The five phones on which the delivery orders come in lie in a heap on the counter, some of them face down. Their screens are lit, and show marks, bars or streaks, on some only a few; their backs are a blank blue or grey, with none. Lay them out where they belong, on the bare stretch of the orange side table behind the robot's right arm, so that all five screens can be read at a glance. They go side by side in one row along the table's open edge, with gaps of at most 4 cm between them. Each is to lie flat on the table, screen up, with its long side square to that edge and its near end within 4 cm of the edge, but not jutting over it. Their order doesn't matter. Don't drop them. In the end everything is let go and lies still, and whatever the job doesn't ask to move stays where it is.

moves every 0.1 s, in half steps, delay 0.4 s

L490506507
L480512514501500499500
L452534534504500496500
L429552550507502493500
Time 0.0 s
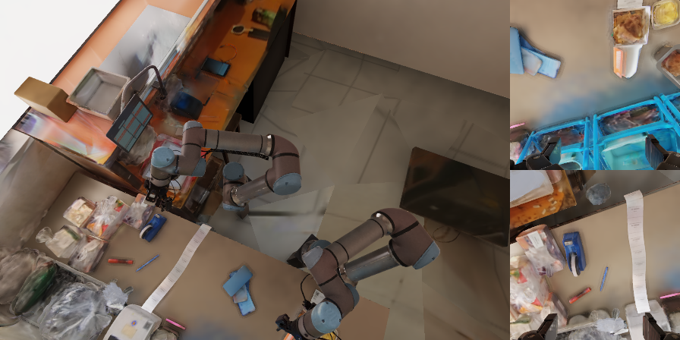C569 R392792322466587465573501432088 L531796196471588464576498435088

L402580571510502488500
L382604584513504485500
L371624591518504481500
L368638597519506479500
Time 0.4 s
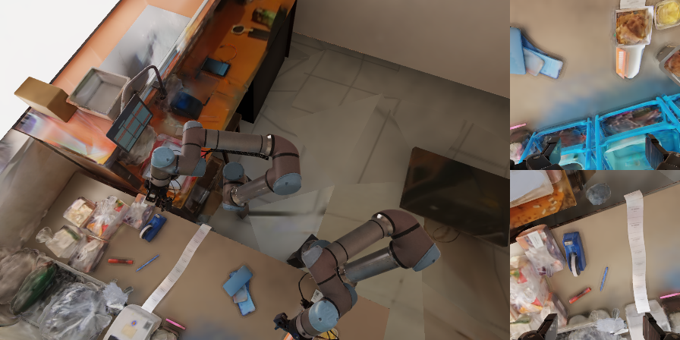C569 R392792322466587465573501432088 L528798199471589465575498434088

L370650595522506477500
L374658594523506475500
L379666590523506475500
L383672589525506474500
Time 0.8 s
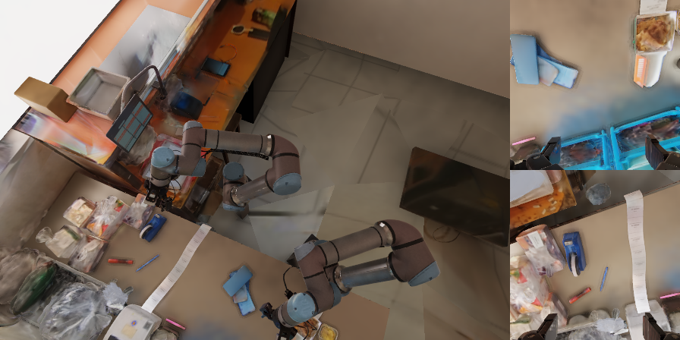C569 R392792322466587465573501432088 L513810209477593471574498433088

L387678584523506475500
L393682582523506475500
L396686579522506477500
L399690576520504478500
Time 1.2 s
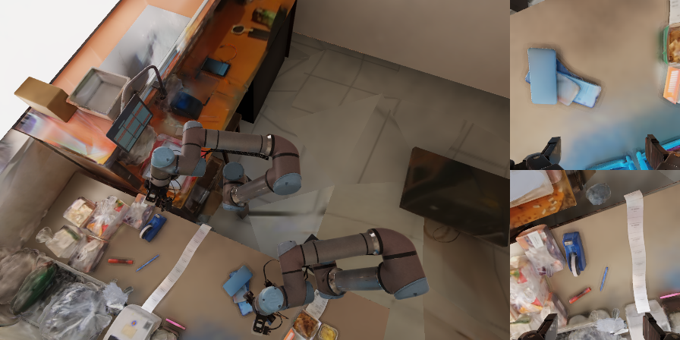C569 R392792322466587465573501432088 L498829220486597480572497431088

L409680570519504479500
L416670563517504484500
L435638550513502488500
L451608538509502492500
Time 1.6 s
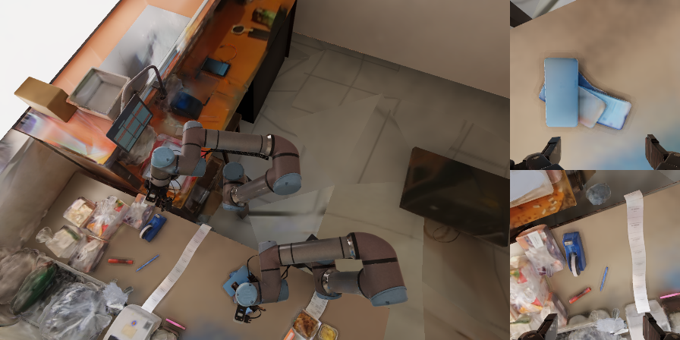C569 R392792322466587465573501432088 L485851229495599490570496429088

L468570525506502495500
L481542515
L491524508
L496512504
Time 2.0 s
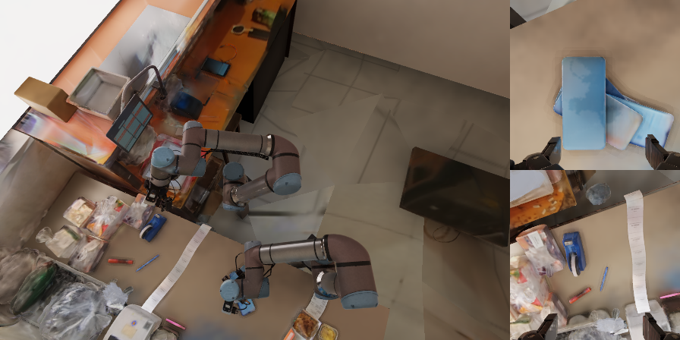C569 R392792322466587465573501432088 L475870236502600497569496428088

L497506503
hold
hold
hold
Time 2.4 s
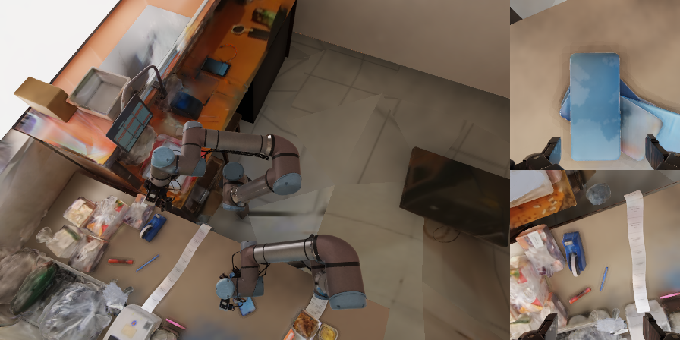C569 R392792322466587465573501432088 L473875238503600498568496427088

hold
hold
L500508500
L500516503
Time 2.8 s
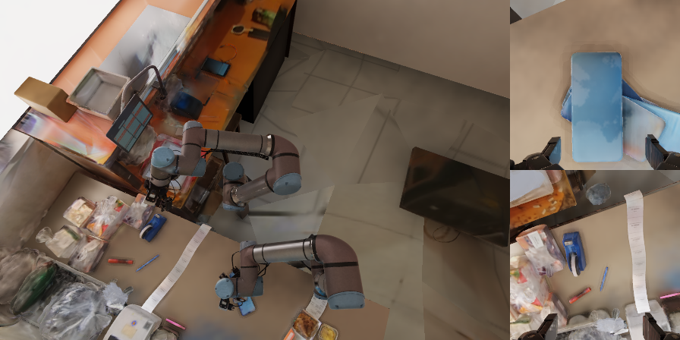C569 R392792322466587465573501432088 L473875238503600498568496427088

L498540504
L498562507
L500572506
L501574504
L501566501
L501556501
L500540500
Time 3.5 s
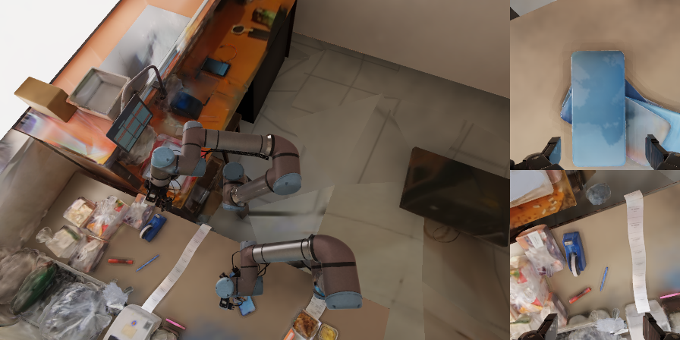C569 R392792322466587465573501432088 L473880239503600498568496427088

L500528500
L500518500
L500510500
L500506500500500500465
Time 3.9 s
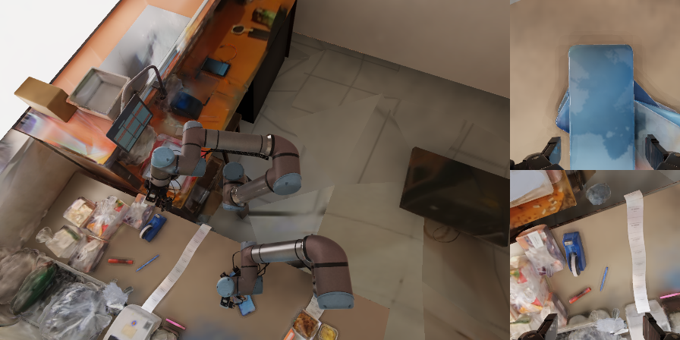C569 R392792322466587465573501432088 L473888239503600498568496427088

L500502500500500500465
L500502500500500500465
hold
L500496500500500500475
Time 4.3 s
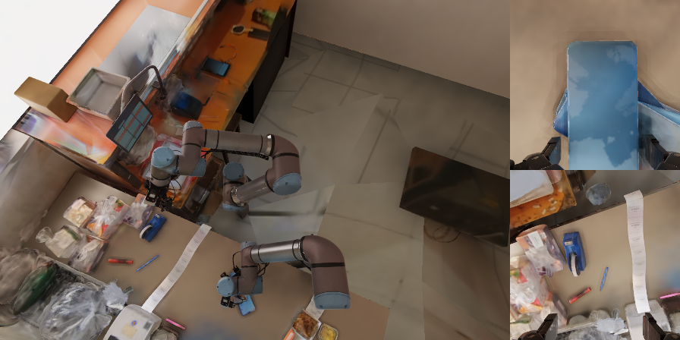C569 R392792322466587465573501432088 L473890239503600498568496427088

L500490500500500500481
L500466500500500500481
L501442501500500500481
R496504496499498496500 L486408511503498506490
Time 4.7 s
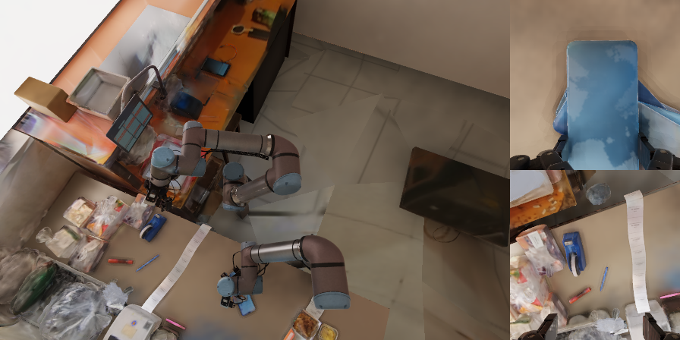C569 R392792322466587465573501432088 L473890239503600498568497427072

R492508491499496490500 L474384522505496511490
R484518480494488476500 L441376548515492524490
R477526470493482463500 L413376571522488537490
R473534460487472449500 L380390597530486552490
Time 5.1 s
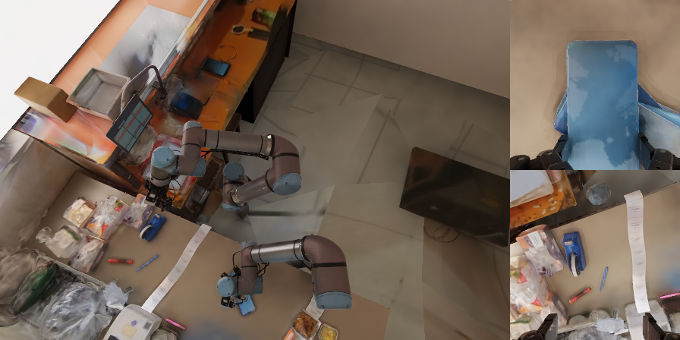C569 R392792322466587465573501432088 L473886239503600498568496427072

R470540454485468437500 L355404615535482560490
R473542451482464429500 L339416624539480568490
R477542450481462424500 L331424630543480572490
R482540451481460422500 L332426622546480575490
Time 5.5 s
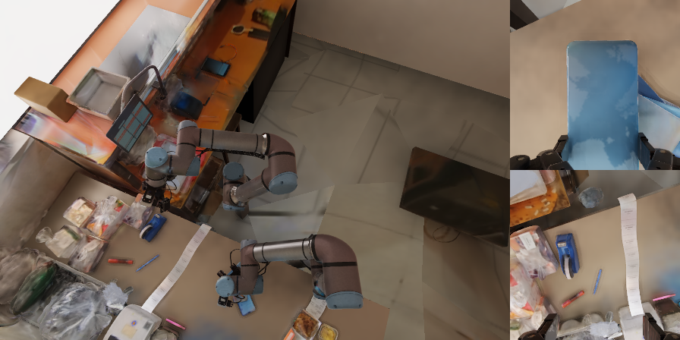C569 R391794320478590461576491436088 L466872245493600504571508430072

R487538452481460422500 L334424615546480578490
R492536450481460419500 L341412603546478578490
R496536452481460419500 L347402592547478579490
R500534450481460419500 L361390577547478579490
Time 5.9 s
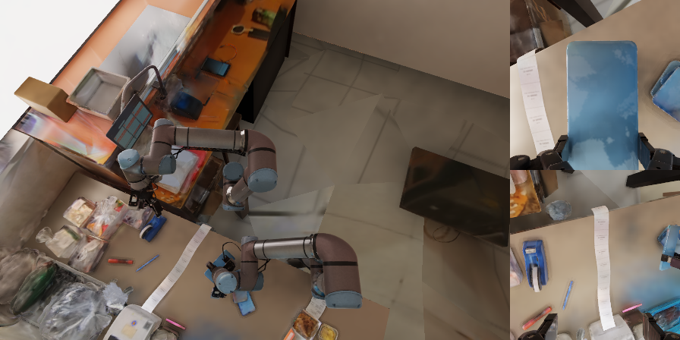C569 R387799314511588454578464450088 L446863260464591518569539440072

R503534451481460419500 L371380567547478579490
R506534451481460419500 L387370552547478579490
R510534449480460420500 L397362542547478579490
R513536447480460420500 L414358529547478579490
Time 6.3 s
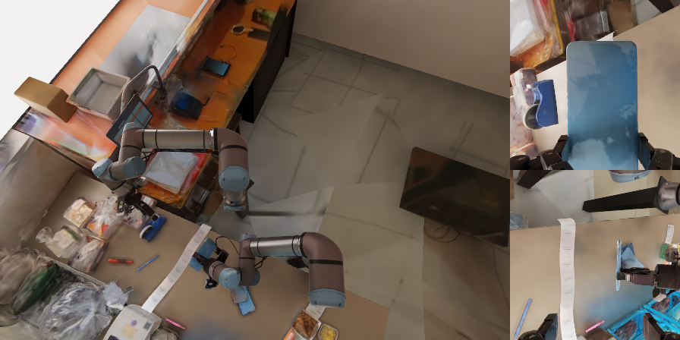C569 R387804308547575453568435466088 L426853272435570529556570456072

R516538444480460420500 L427356519547478579490
R519538444482462426500 L446366510543480575490
R521538444484464430500 L462378503542482571490
R520534454488470443500 L476404498534484556490
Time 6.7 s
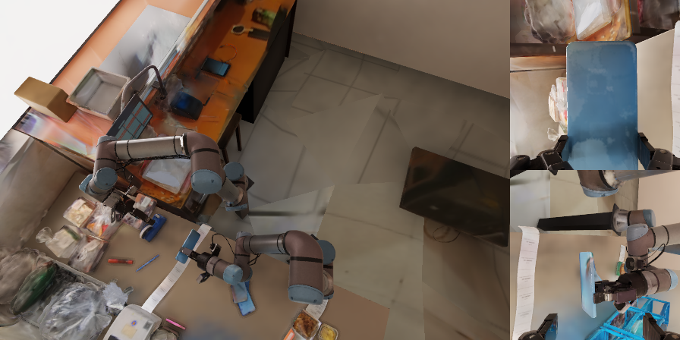C569 R388808302576550459547414482088 L412838278414539532532592476072

R518528461491478456500 L486428497526488545490
R512518475494486470500 L493454496516492529490
R508512485496492482500 L496472498511496517490
R503506492499496490500 L499484499505498509490
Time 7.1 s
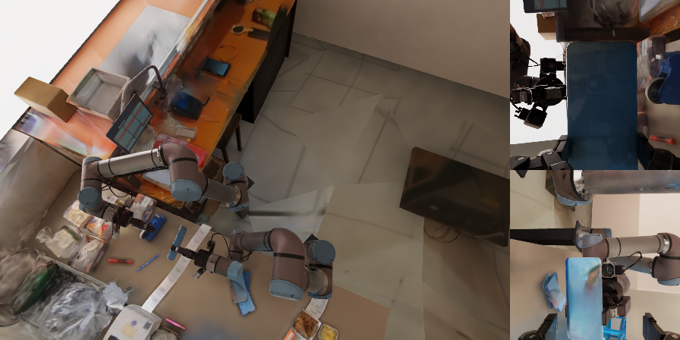C569 R390813296593521469521402494088 L405822279404505528504600495072

R502504496 L499490499
L499494499
L499496499
hold
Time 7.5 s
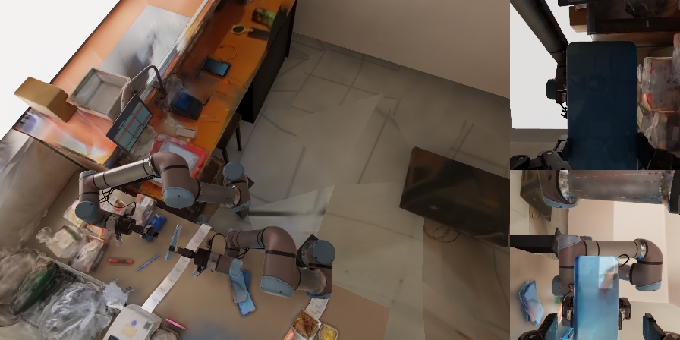C569 R391815293596509474509400498088 L405817279404492525493600502072

hold
hold
hold
hold
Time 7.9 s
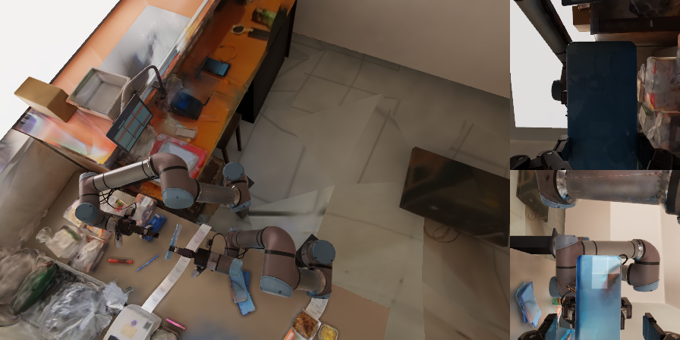C569 R391815292596508475508400498088 L405817279404492525492600502072

R511500498
R523500495
R556502486501500499500
R584504478502498496500
R598504473
R606506472
R593506476
R580504480
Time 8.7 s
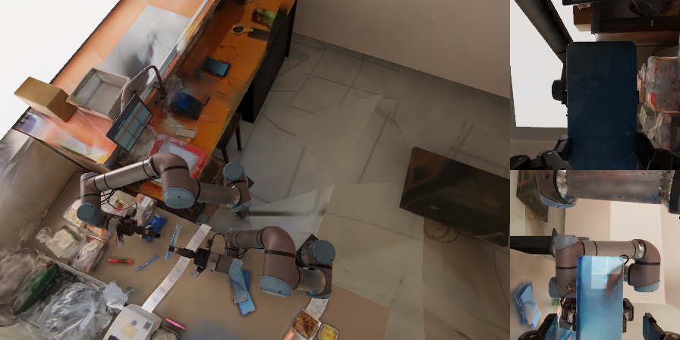C569 R395816292596508475508400497088 L404816279404491525492600502072

R558502486
R540502490
R524500494501500499465
R514500498501500499465
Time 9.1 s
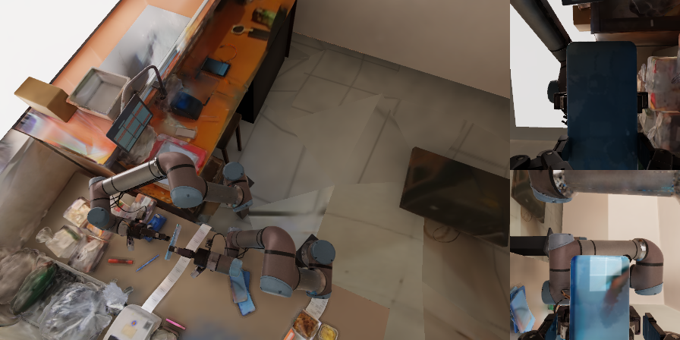C569 R407816289597507476506400497088 L404816279404492525492600502072

R509500497500500500465
R504500499
R504500499500500500478
R503498500500500500481
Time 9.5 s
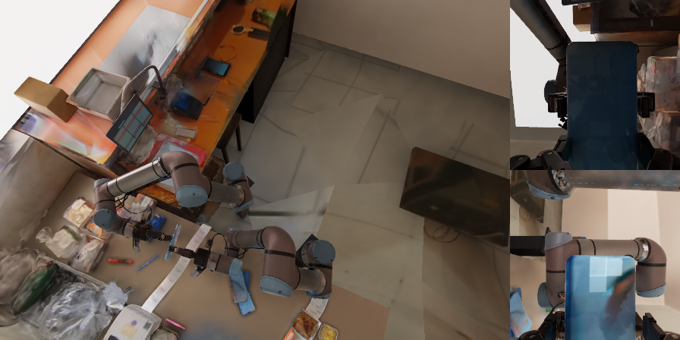C569 R411817287597507476506400497088 L404817279404492525492600502072

R503498500500500500481
R503498500500500500481
L500498500500500500517
L500500500500500500517
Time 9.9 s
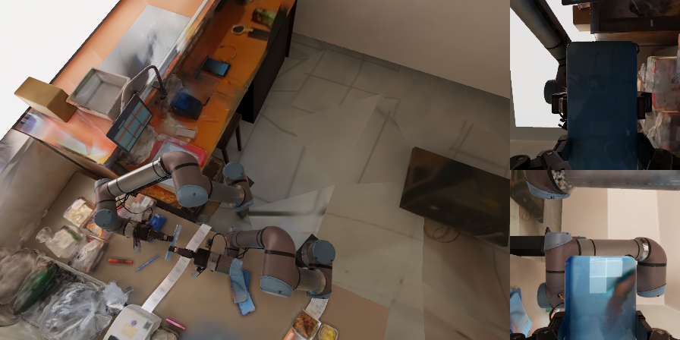C569 R412817287597507476506400497072 L404817279404492525492600502072

L500500500500500500517
L499500501500500500517
R496498501 L507500499500500500515
R487498504 L513500496
R481488515503506506490 L526510484500496492500
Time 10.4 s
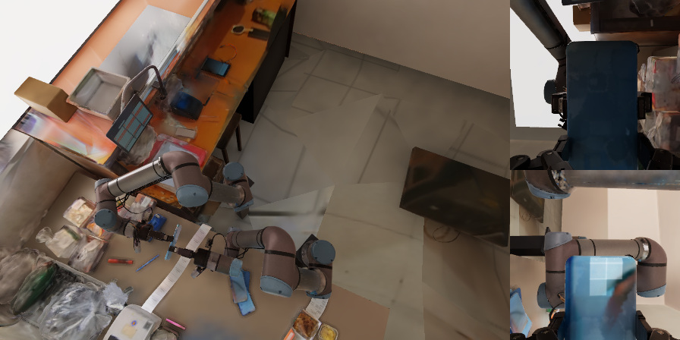C569 R412817287597507476506400497072 L405817279404492525492600502073

R474480528505510514490 L538518470502494484500
R480480549510520529490 L544542445504488463500
R488482569516528543490 L549566424506484448500
R497506590521534554490 L554596403506478431500
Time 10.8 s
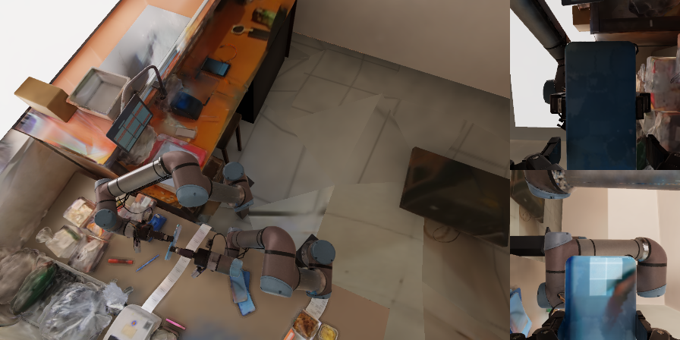C569 R411816288597507476506400497072 L405817279404492525492600502088

R501530606525540564490 L558618387508476421500
R495560623531544567490 L573638379507474414500
R486582634536546570490 L584650374508472410500
R473598646540548569490 L604656377510472408500
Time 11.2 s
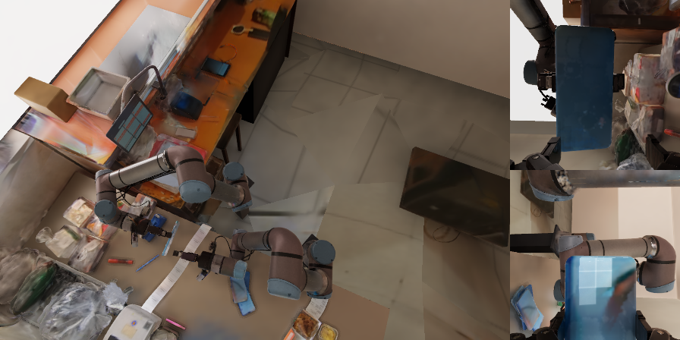C569 R409814294593520468518402491072 L410822272402507520508600503088

R463608659543548569490 L620658379508470407500
R453610671545550565490 L641652384508470407500
R447608682548550562490 L655646387508470407500
R443600694548548557490 L671634393508472407500
